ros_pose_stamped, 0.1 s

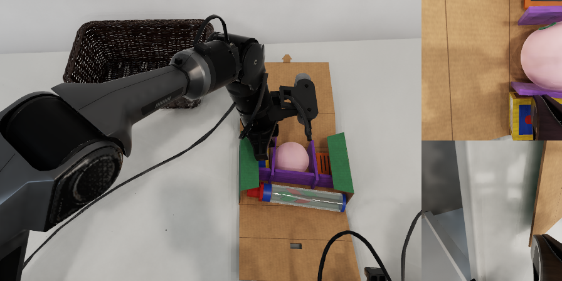R 68 -169 57, 58 -4 -81, 81 -5 58, 0. L 332 -72 56, -4 -27 -96, -100 6 2, 0. Camera 6 11 625, 50 4 -86, -1 -100 -5
right_pose: {position: {x: 0.0679, y: -0.1688, z: 0.0566}, orientation: {x: 0.693, y: 0.653, z: 0.206, w: 0.226}}
right_gripper: {position: 0.0000}
left_pose: {position: {x: 0.3324, y: -0.0716, z: 0.0563}, orientation: {x: 0.682, y: -0.719, z: 0.085, w: 0.106}}
left_gripper: {position: 0.0000}

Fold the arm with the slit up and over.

right_pose: {position: {x: 0.0650, y: -0.1657, z: 0.0402}, orientation: {x: 0.693, y: 0.649, z: 0.217, w: 0.229}}
left_pose: {position: {x: 0.3376, y: -0.0782, z: 0.0582}, orientation: {x: 0.682, y: -0.716, z: 0.104, w: 0.107}}
